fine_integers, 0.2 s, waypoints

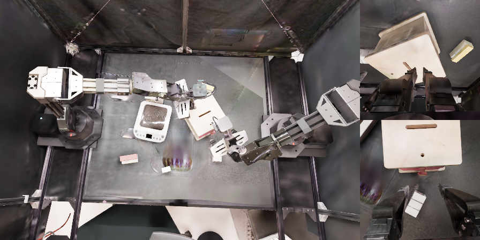R -44 -157 114, 46 26 -85, 50 -86 1, 56. L 78 -47 156, 6 -50 -86, 99 10 1, 8. Camera -236 -2 996, 28 1 -96, 4 -100 0
-4376,-15671,11433,-27989,-7570,-7968,5563,7822,-4671,15588,18112,20031,-4867,773

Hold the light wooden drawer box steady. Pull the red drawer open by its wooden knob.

-3552,-15040,9845,-27958,-7595,-7946,5466,7938,-4586,14199,18103,20014,-4875,735
